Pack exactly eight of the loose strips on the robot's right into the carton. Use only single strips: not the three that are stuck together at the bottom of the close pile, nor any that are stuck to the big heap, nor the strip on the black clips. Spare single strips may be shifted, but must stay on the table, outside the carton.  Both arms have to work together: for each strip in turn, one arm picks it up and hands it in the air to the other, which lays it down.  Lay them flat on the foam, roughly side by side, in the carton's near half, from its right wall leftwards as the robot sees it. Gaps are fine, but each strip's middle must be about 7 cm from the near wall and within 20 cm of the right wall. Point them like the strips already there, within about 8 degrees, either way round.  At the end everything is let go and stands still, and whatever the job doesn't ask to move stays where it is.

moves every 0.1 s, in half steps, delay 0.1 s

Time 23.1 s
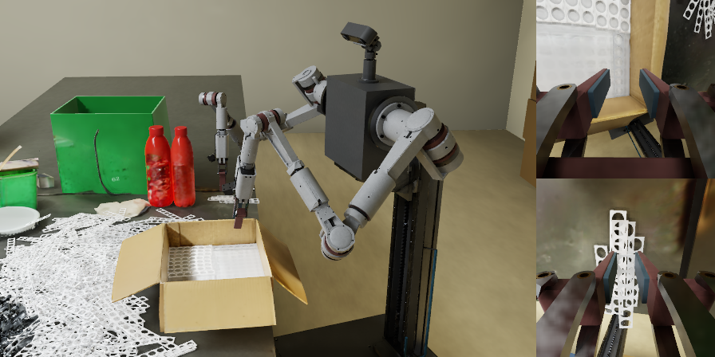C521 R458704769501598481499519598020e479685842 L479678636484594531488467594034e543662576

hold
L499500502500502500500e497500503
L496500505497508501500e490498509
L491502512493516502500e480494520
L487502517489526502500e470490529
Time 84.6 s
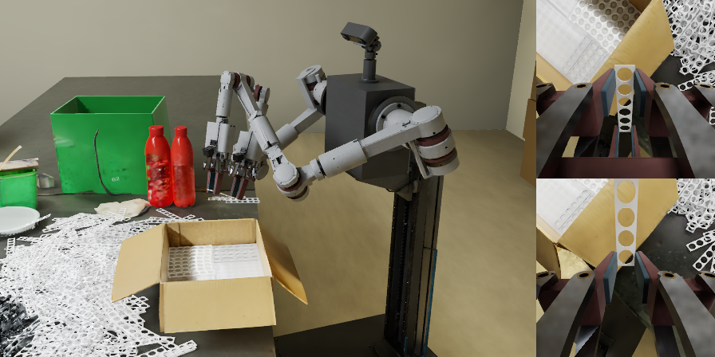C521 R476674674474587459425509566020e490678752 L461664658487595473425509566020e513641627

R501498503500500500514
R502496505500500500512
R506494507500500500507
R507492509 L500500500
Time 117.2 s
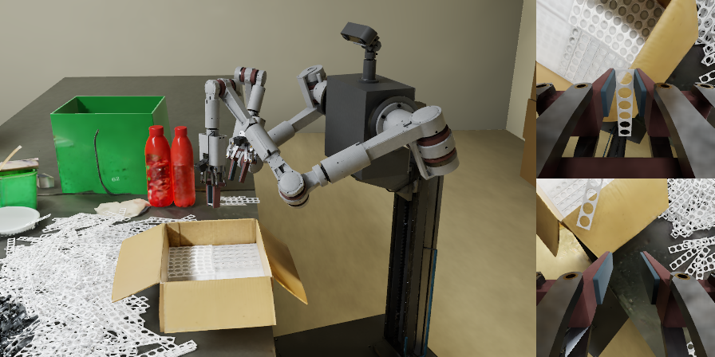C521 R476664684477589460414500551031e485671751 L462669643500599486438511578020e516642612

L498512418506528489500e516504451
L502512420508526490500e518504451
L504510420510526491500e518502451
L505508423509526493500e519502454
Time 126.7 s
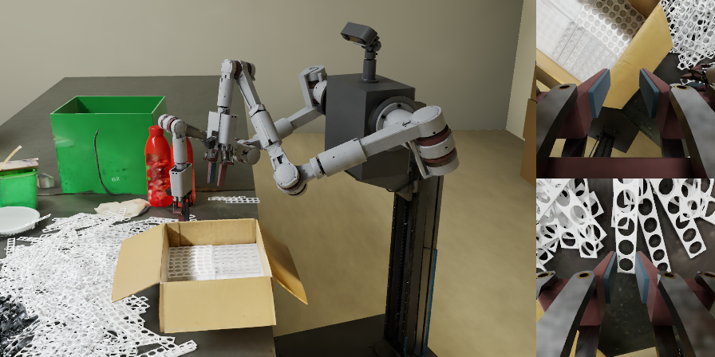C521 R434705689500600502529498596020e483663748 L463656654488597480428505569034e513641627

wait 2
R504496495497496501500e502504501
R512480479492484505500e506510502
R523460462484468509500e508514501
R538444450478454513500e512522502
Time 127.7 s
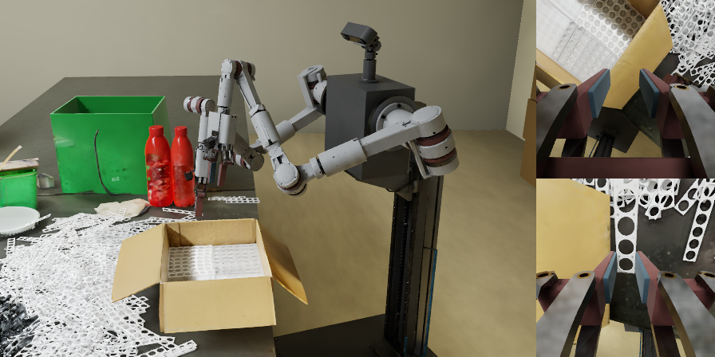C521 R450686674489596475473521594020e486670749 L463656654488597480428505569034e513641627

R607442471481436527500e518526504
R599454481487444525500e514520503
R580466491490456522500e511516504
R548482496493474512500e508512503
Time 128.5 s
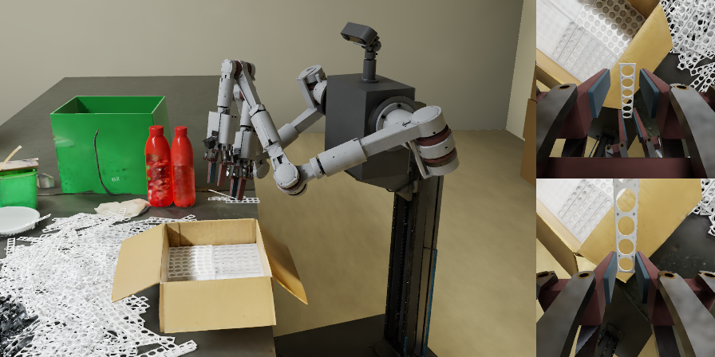C521 R476673668487588454424521561020e491676750 L463656654488597480428505569034e514641627

hold
L497510497
L493522495
L493524495
L495524496
Re485492507 L495522496e502498477
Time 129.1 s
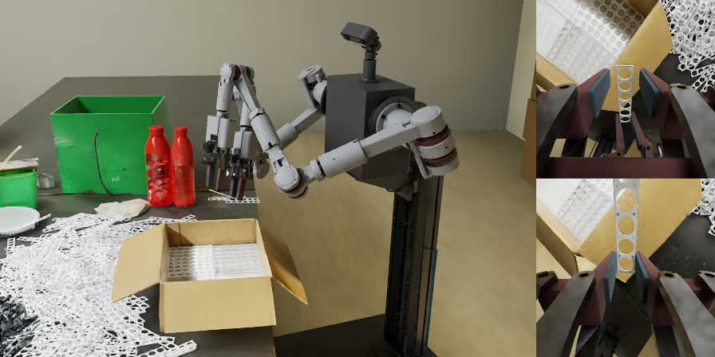C521 R476673668487588454424521561020e490676750 L462659654487597480428505569034e514642626

Re482492508 L495516496e501494475
L498506493498500499484
L501502498499500497484
L500500500500500500489
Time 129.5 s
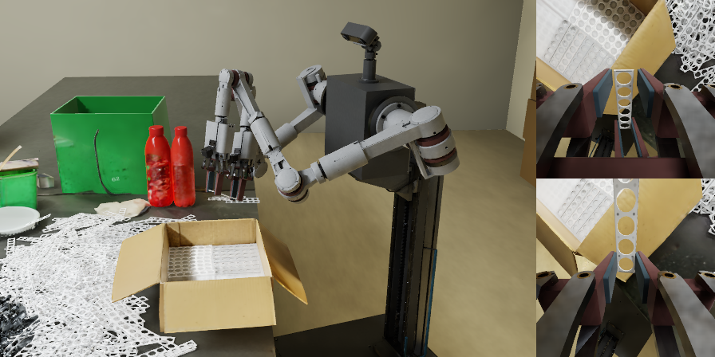C521 R476673668487588454424521561020e489675751 L461663653488597480428505569024e514643623

hold
hold
hold
R502498501500500500514
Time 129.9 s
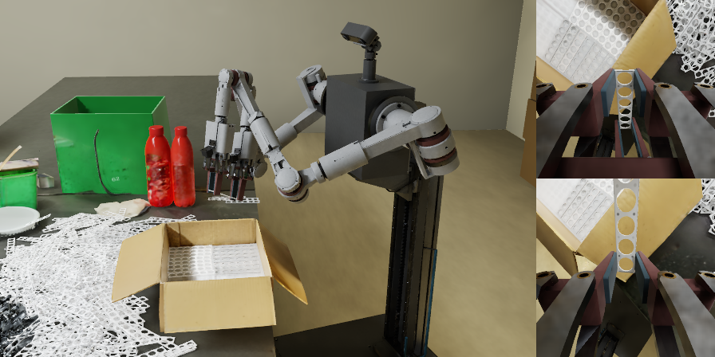C521 R476673668487588454424521561020e489675751 L461662653488597480428505569020e514643623

R503496503500500500512
R504494506500500500507
R505492508
R505492510 L500498500
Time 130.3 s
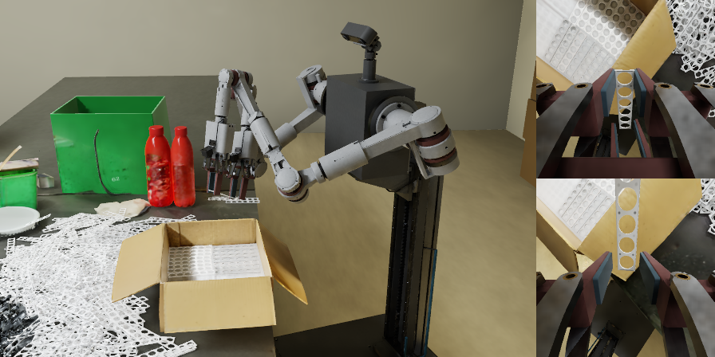C521 R477673669487588454424520561031e488675751 L461662653488597480428505569020e514642623

R505492510 Le498488489
R506492507e487492506 Le499486487
R504494506e485492505
R502496507
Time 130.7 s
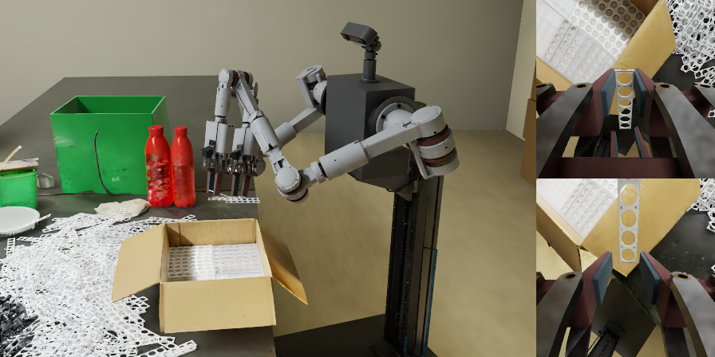C521 R478671670487588454424521561031e487674752 L461662653488597480428505569020e514641621

R502496505 L499498502
R502494505
R502494505
R502496505
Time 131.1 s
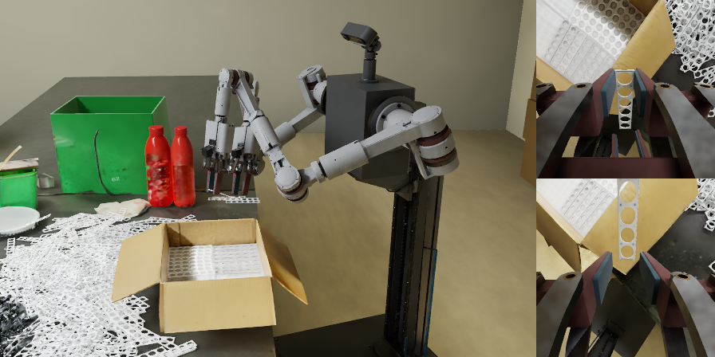C521 R479670671487588454424520561031e486674752 L461662653488597480428505569020e514641621

R501488503 L500490500
R500478500 L500482500
R500484500 L500488500
R500496500 Le498490493
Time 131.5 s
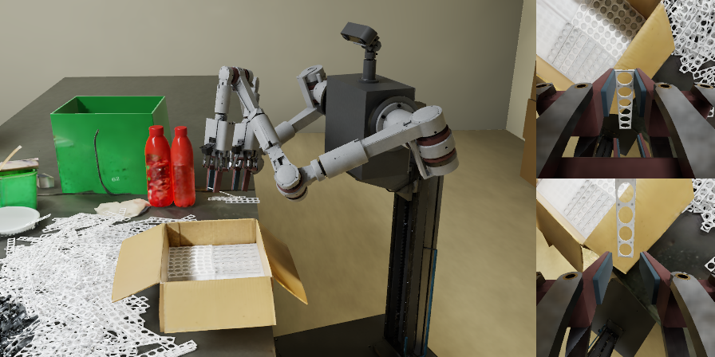C521 R479667672487588454424520561031e486672751 L461660653488597480428505569020e514640621

Le498492493
hold
hold
hold
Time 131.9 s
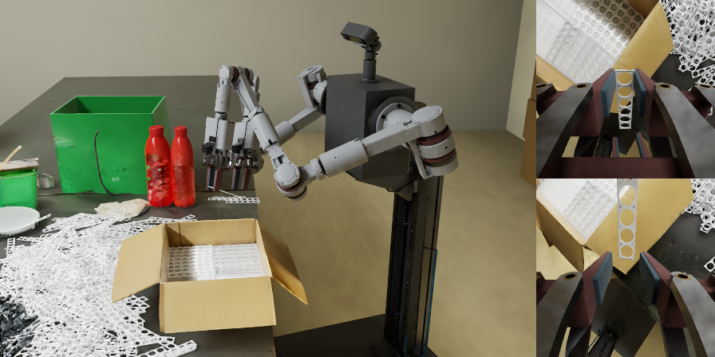C521 R479667672487588454424520561031e486672751 L461660653488597480428505569020e514639620

L499500497501500498500e501498498
L499504487500504496500e501500492
L498510471501510492500e504504484
L494516457502512490500e505506474
L494520447502514488500e507506469
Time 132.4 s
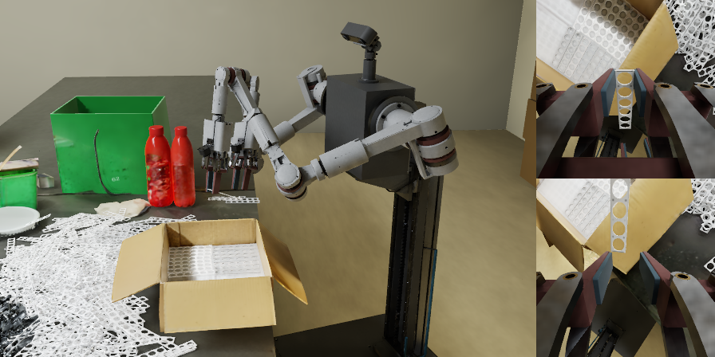C521 R479667672487588454424520561031e486672751 L461661649491598481432508573020e514639618

L496522437504518484500e509506465
L498524429504520482500e510506461
L501524423506522483500e513506458
L502526420508522484500e515508454
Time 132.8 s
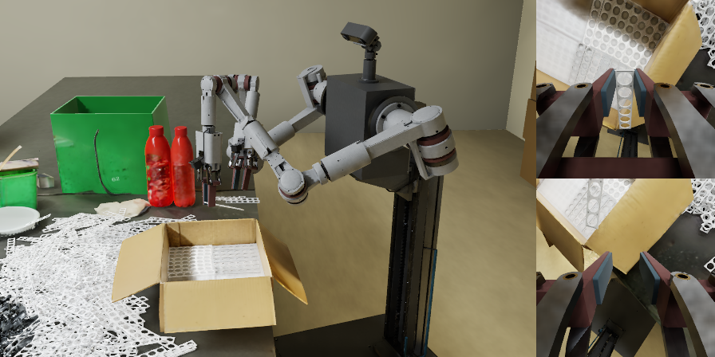C521 R479667672487588454424520561031e486672751 L460666635500599484446513583020e516640610

L505528419510522485500e517508453
L509528418512524485500e517506453
L511526419514524486500e519506456
L513524424513522488500e517504459
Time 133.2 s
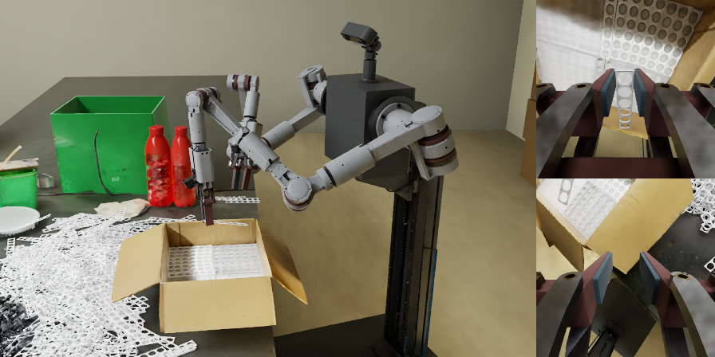C521 R479667672487588454424520561031e486672751 L461671617509599492466511593020e520641601

L515522431512520490500e518504462
L515518437512518492500e517502466
L514516445511516493500e516502469
L512512455510512495500e513502475
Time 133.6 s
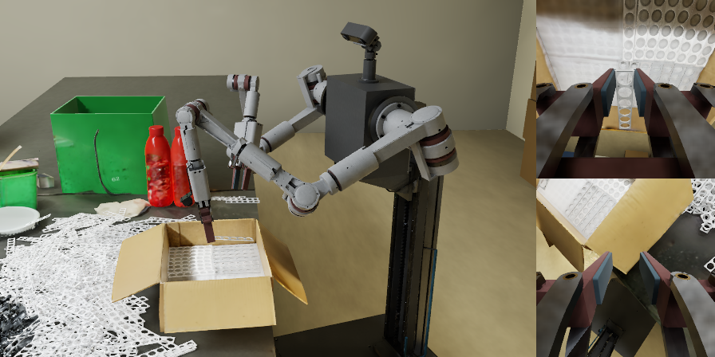C521 R479667672487588454424520561031e486672751 L464676603516599499482504598020e523642593

L509508469507508498500e511502483
L504506482504504500500e506502489
L503504492e501500496
L501500498
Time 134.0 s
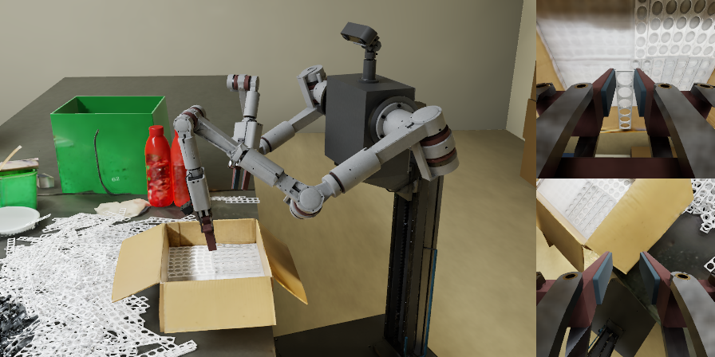C521 R479667672487588454424520561031e486672751 L465677597517598503487499599020e525643590

hold
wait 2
R501500503500500500509 L502512501
R502498507500500500509 L504524500
R499498508500500500506 L506528500
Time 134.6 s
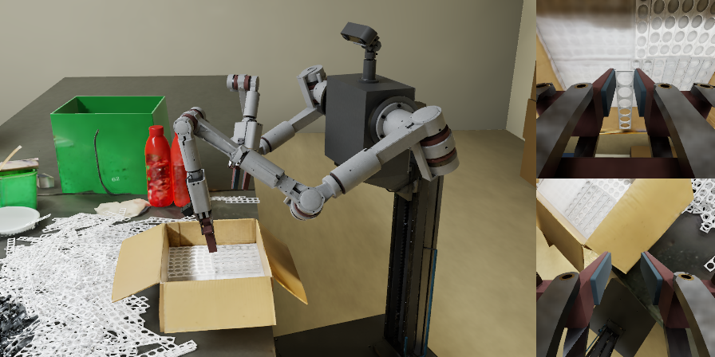C521 R479667672487588454424520561036e485672751 L466679597518598503487499599020e526644589

R498498510 L506528500
R498498510 L506528500
R501498509 L506528500
R502500507 L506522500e503524510
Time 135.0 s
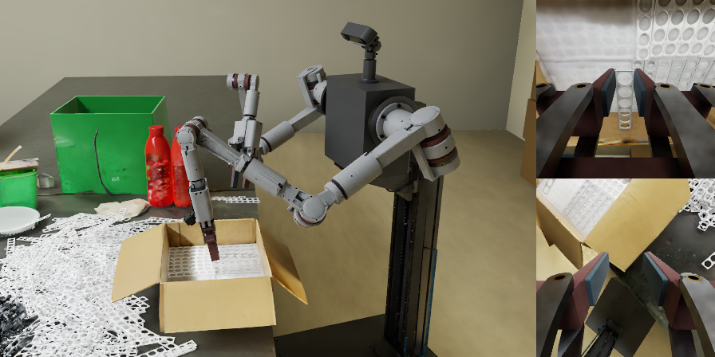C521 R479666674487588454424520561039e485672752 L467685597518598504487499599020e528649589

R499500508500500500511 L506520500e503524510
R498498510500500500511 L505526504
R499498508500500500507 L506528502
R501500509 L506528500
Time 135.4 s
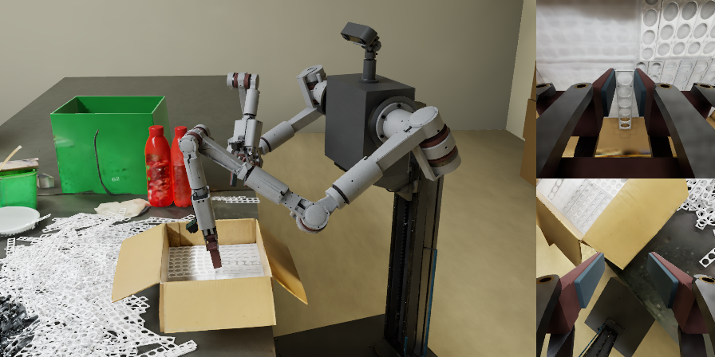C521 R479666676487588454424520561049e485672752 L468690597518598503487499599020e529654590

R500500511 L506528500
R498498510 L506526500
R500498506 L504520500
R501498515500500500510 L503510499500500500509
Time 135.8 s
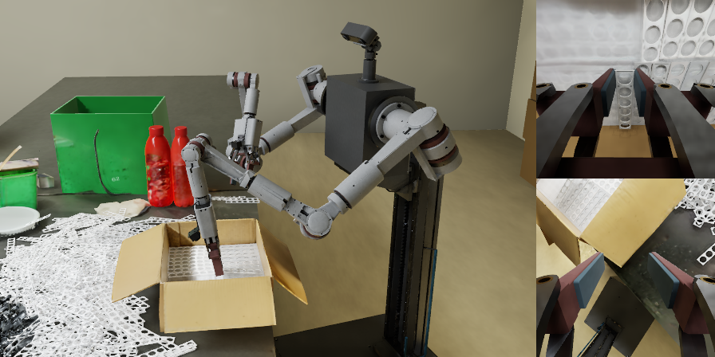C521 R479666678487588454424520561049e484672753 L469696598518598504487499599020e531657589

R499496525500500500510 L500502500500500500509
R498498516500500500506 L500500500500500500507
R499500508500500500511 L498488499
R500498506500500500510 L496476500
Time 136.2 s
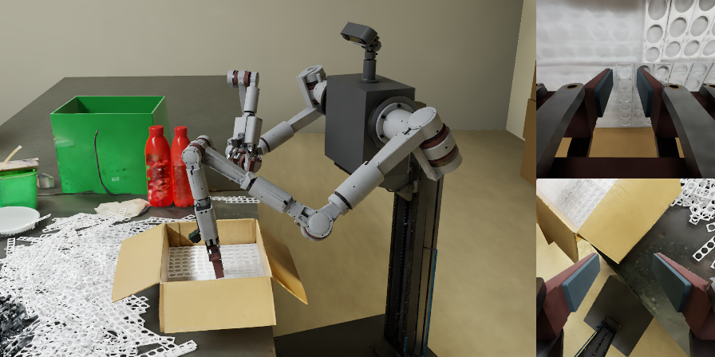C521 R479665681487588454424520561059e484673754 L470696597518598504487499599028e531658589

R499498508500500500507 L494472500
R501500509 L494472500
R499500508 L496472500
R500500506 L496472500
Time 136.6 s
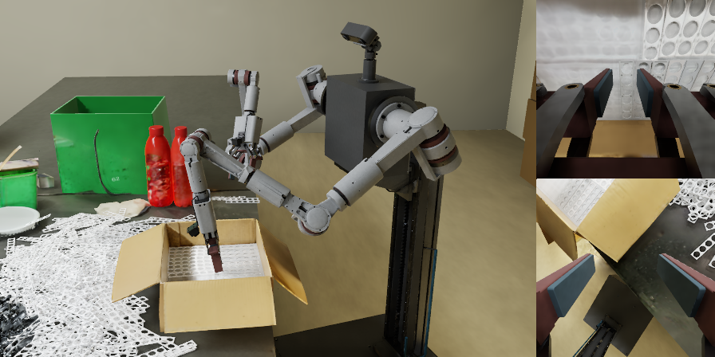C521 R479665683487588454424520561067e483673754 L469691597518598503487499599028e530654589

R500498506 L494472500
R499498508 L494472500
R499500508500500500510 L494472500500500500540e487486512
R501500509500500500510 L494472500500500500540e488486515
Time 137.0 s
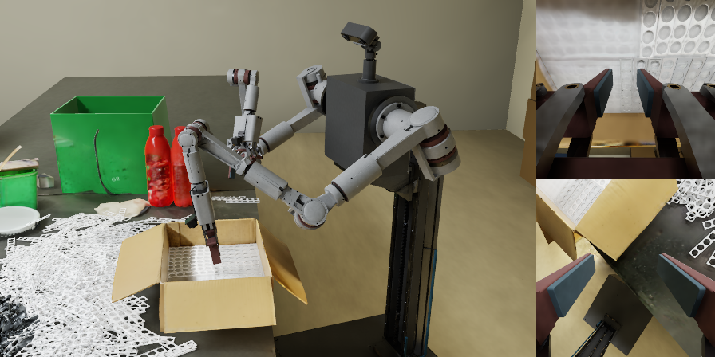C521 R479665684487588454424520561069e483673755 L468685597518598503487499599034e528650590

R501498509500500500507 L495472502500500500538
R500498506 L496474500500500500519
R500500506 L494476500500500500508
R500500506 L496476500
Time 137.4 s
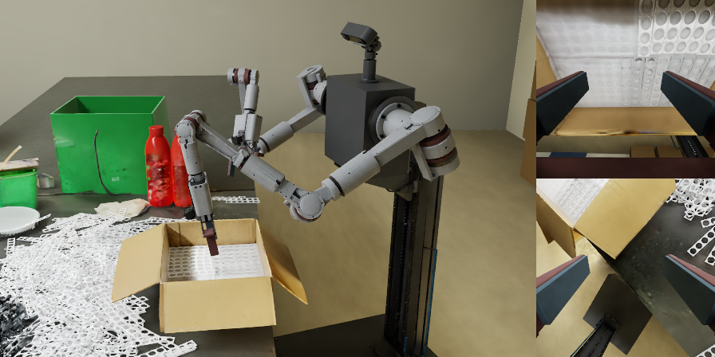C521 R479664686487588454424520561076e483673755 L467680596518598503487500599077e525646592

R500500506 L496478500
R500500506 L496482500
R500500504 L498484499
R500500504 L498484499
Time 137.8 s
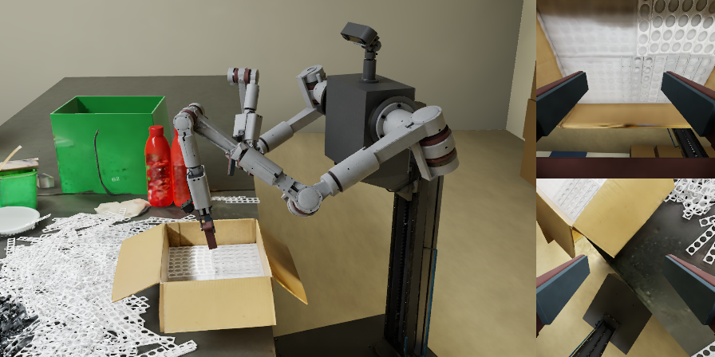C521 R479664687487588454424520561076e483673756 L466675596518598503487500599077e524643592

L497490501e493500512
R499492502 L497484501e493498514
R500486500 L499476504
R500484500 L500472500
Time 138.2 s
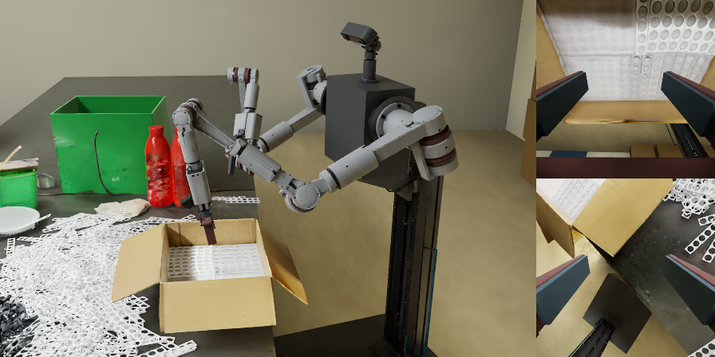C521 R478663688487588454424520561076e482673756 L466672597518598503487499599077e523641594

R500484500 L498472499
R500488500 L497480501
R500494500 L500492500
hold
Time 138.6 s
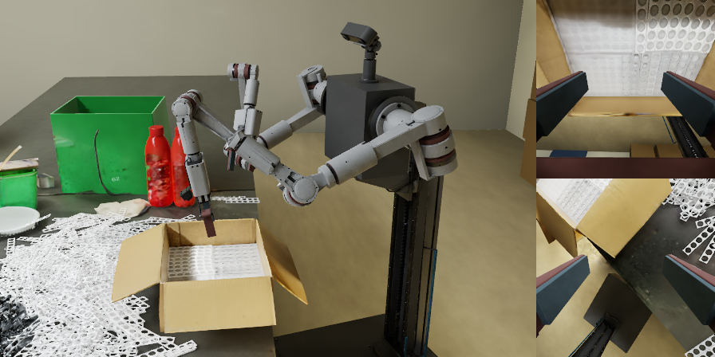C521 R478661688487588454424520561076e481670755 L466667596518598503487500599077e522638594

hold
hold
hold
hold
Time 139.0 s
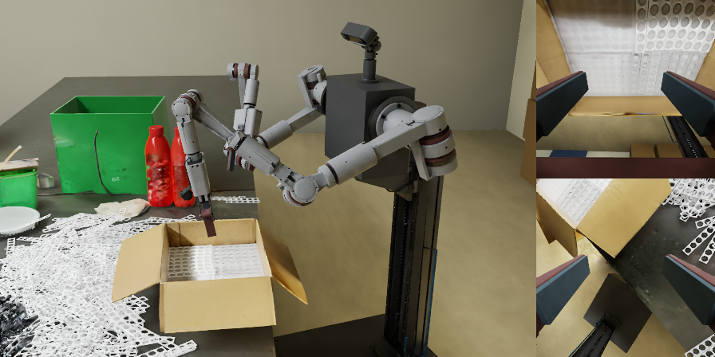C521 R478661688487588454424520561076e481670754 L466667596518598503487500599077e522638594

hold
hold
hold
hold
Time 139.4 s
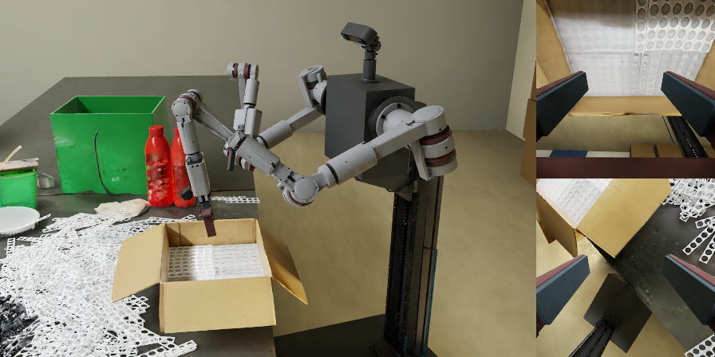C521 R478661688487588454424520561076e481670754 L466667596518598503487500599077e522638594

hold
hold
hold
hold
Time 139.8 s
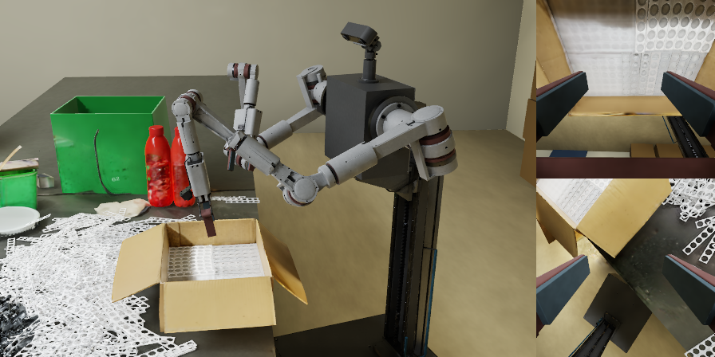C521 R478661688487588454424520561076e481670754 L466667596518598503487500599077e522638594

done
